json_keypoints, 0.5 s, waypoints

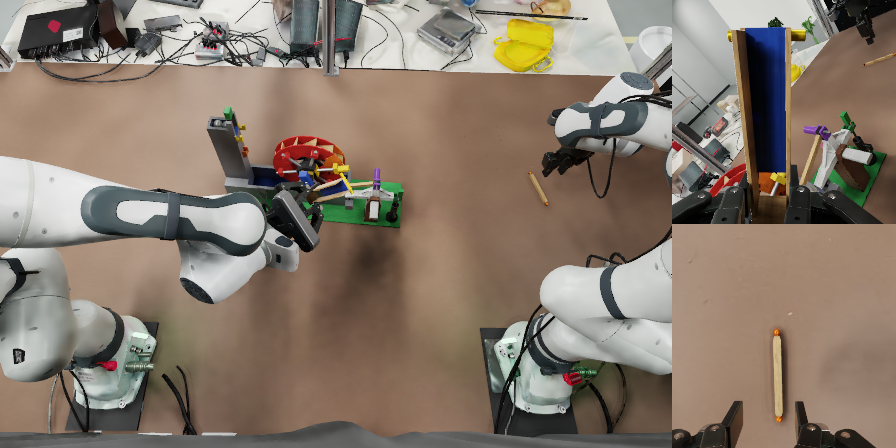R 489 -656 108, 0 1 -100, 21 -98 -1, 44. L 280 23 306, 76 -56 -34, -64 -53 -56, 31. Camera -186 -5 1092, 45 -1 -90, 1 -100 2
{"right": {"points": [488.7, -657.2, 227.8, 481.9, -624.5, 108.2, 495.5, -687.3, 107.5]}, "left": {"points": [189.3, 90.4, 346.3, 264.0, 9.8, 292.0, 296.3, 36.5, 320.2]}}

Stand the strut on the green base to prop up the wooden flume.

{"right": {"points": [493.7, -657.9, 193.6, 485.7, -627.0, 73.5, 501.7, -689.2, 73.7]}, "left": {"points": [189.3, 90.5, 346.4, 273.7, 17.9, 300.5, 286.5, 28.5, 311.7]}}
